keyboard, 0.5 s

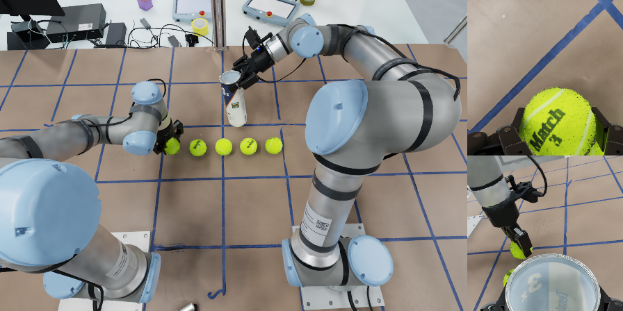R -12 667 607, -81 52 -29, -18 26 95, 74. L -232 837 448, 0 100 0, 68 0 74, 64. Camera 888, 1 90 44, 100 -1 0

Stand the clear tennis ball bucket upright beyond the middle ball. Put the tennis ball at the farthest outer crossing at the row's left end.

R> a17 r13 s17 i6 q3 j5 x40 L> x40
